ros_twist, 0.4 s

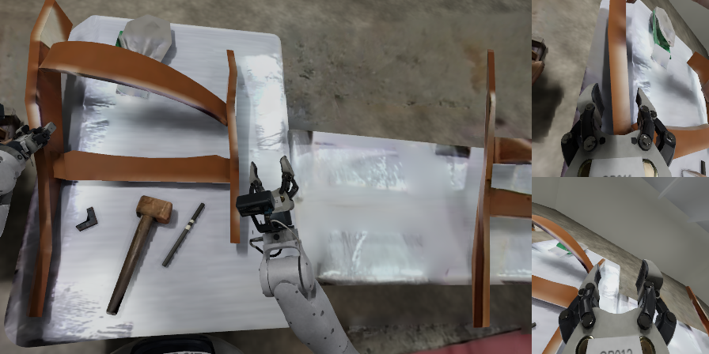R 507 -142 311, 94 21 29, 4 -86 50, 65. L 690 427 56, 89 -13 -45, 13 -85 51, 59. Camera 148 8 951, 44 -20 -88, -2 -98 21

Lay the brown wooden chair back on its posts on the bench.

right_twist: {linear: {x: 0.000, y: 0.000, z: 0.000}, angular: {x: 0.00, y: 0.00, z: 0.00}}
right_gripper: {position: 0.065}
left_twist: {linear: {x: -0.059, y: 0.035, z: 0.090}, angular: {x: 0.00, y: 0.01, z: -0.01}}
left_gripper: {position: 0.060}
